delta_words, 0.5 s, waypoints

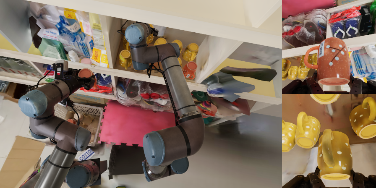R 94 721 668, 27 64 72, -93 0 36, 60. L -206 698 352, 31 64 70, -91 -1 41, 64. Camera 920, 7 94 35, 100 -7 0

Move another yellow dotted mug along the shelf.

R left 6 down 4 away 8 tipaway 0 close 40 L right 1 away 1 tipaway 0 close 41
